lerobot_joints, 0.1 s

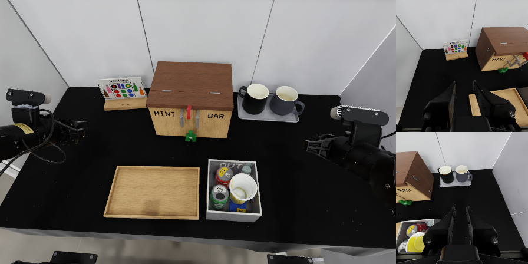R joints -7 56 -52 0 45 1, 282 -341 235, 73 -7 -69, -11 -99 -2, 24. L joints -8 60 -54 -3 39 1, 316 265 235, 73 -12 -68, -12 -99 4, 35. Camera 21 -49 638, 57 1 -82, 2 -100 0
{"right_j1.pos": -6.5, "right_j2.pos": 56.4, "right_j3.pos": -51.6, "right_j4.pos": -0.5, "right_j5.pos": 44.6, "right_j6.pos": 0.9, "right_grip.pos": 24, "left_j1.pos": -7.9, "left_j2.pos": 59.8, "left_j3.pos": -53.7, "left_j4.pos": -3.5, "left_j5.pos": 38.9, "left_j6.pos": 1.2, "left_grip.pos": 36}

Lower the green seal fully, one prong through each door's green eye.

{"right_j1.pos": -6.5, "right_j2.pos": 56.4, "right_j3.pos": -51.6, "right_j4.pos": -0.5, "right_j5.pos": 44.6, "right_j6.pos": 0.9, "right_grip.pos": 24, "left_j1.pos": -6.0, "left_j2.pos": 58.6, "left_j3.pos": -52.9, "left_j4.pos": -0.9, "left_j5.pos": 41.6, "left_j6.pos": -0.8, "left_grip.pos": 37}
